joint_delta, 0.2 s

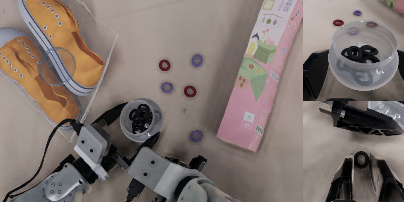R joints -23 -34 52 -35 42 57 -8, 191 24 11, 31 63 -71, 90 -44 0, 21. L joints -5 56 -54 -13 -39 -12 13, 261 72 24, 77 -56 -31, -59 -81 1, 75. Camera 162 -191 713, 19 33 -93, 13 -94 -31

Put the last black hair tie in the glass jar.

R487508450459559569477490 L500500500500500500500485
